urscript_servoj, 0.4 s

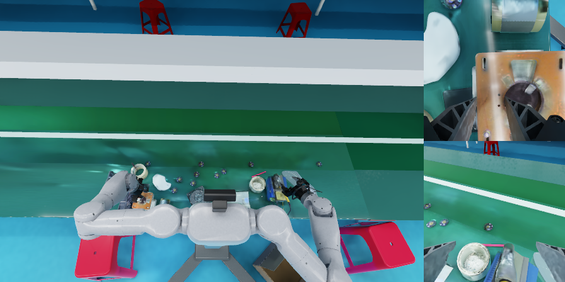R joints 7 49 -32 -120 51 7 35, 257 -397 297, 76 32 -57, 38 -92 -1, 82. L joints -8 2 52 -96 0 -6 -46, 221 442 110, -1 -14 -99, -99 10 0, 30. Camera -119 41 1436, 48 -2 -88, 0 -100 2
servoj([0.1143, 0.8591, -0.5631, -2.0925, 0.8921, 0.1284, 0.6088]) # right
rq_move(2) # right
servoj([-0.1368, 0.0345, 0.9020, -1.6730, -0.0065, -0.0982, -0.8104]) # left
rq_move(163) # left

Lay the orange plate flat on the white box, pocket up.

servoj([-0.1031, -0.0271, 0.9389, -1.6341, -0.0409, -0.1019, -0.7445]) # left
rq_move(255) # left
